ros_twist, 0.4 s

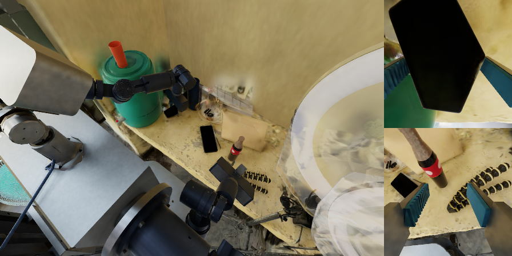R 346 -285 752, 72 4 -69, -13 -97 -20, 46. L 504 202 605, -6 13 -99, -26 -96 -11, 78. Camera 38 -279 1427, 43 33 -84, 60 -80 0

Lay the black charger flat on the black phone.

right_twist: {linear: {x: 0.000, y: 0.000, z: 0.000}, angular: {x: 0.00, y: 0.00, z: 0.00}}
right_gripper: {position: 0.045}
left_twist: {linear: {x: -0.018, y: -0.121, z: 0.045}, angular: {x: 0.17, y: -0.17, z: 0.06}}
left_gripper: {position: 0.072}
